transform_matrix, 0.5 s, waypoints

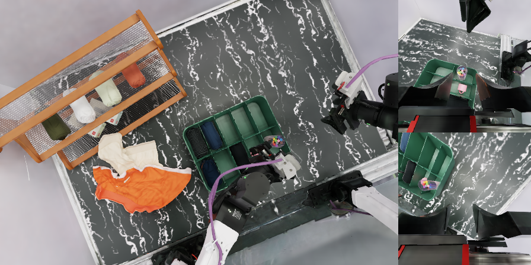R 289 -292 200, 50 34 -80, 54 -84 -2, 56. L 238 -114 183, 27 -91 -31, -96 -29 2, 63. Camera 349 85 898, 3 -1 -100, -38 -92 0
right matrix: 0.675 0.544 0.499 0.289 0.426 -0.839 0.338 -0.292 0.603 -0.016 -0.798 0.200; gripper: 0.056
left matrix: 0.110 -0.957 0.269 0.238 -0.286 -0.290 -0.913 -0.114 0.952 0.023 -0.306 0.183; gripper: 0.063

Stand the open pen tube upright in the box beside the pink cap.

right matrix: 0.675 0.544 0.499 0.289 0.426 -0.839 0.339 -0.292 0.603 -0.016 -0.798 0.200
left matrix: 0.095 -0.957 0.276 0.239 -0.281 -0.291 -0.914 -0.107 0.955 0.009 -0.296 0.190; gripper: 0.064
